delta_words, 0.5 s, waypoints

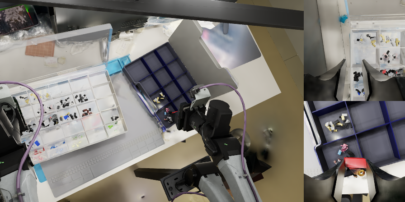R 356 863 179, -29 72 64, 94 11 31, 37. L -177 828 142, -26 67 70, 94 1 34, 28. Camera 936, 28 93 23, 96 -28 0

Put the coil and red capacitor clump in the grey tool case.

R left 46 up 26 away 61 tipaway 3 ccw 7 tipright 3 close 37 L right 0 tipaway 0 open 1
